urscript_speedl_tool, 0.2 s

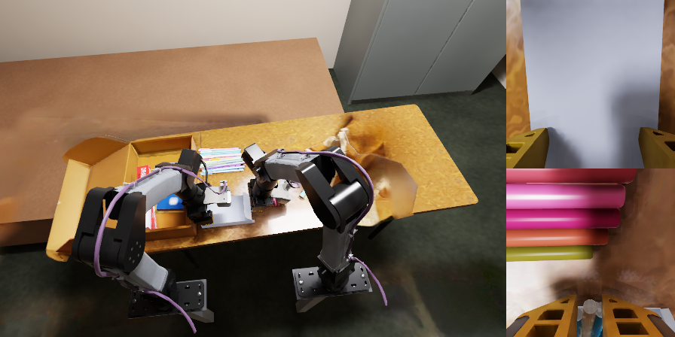R -11 839 389, -23 97 -6, 18 -1 -98, 13. L -155 813 361, 31 95 3, 9 0 -100, 60. Camera 854, -2 85 53, 100 2 0

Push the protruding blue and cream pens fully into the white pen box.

speedl(in_tool([-0.001, -0.003, 0.000, 0.01, 0.00, -0.02]), a=5) # right
rq_move(217) # right
speedl(in_tool([0.000, 0.000, 0.000, 0.00, 0.00, 0.00]), a=5) # left
rq_move(89) # left
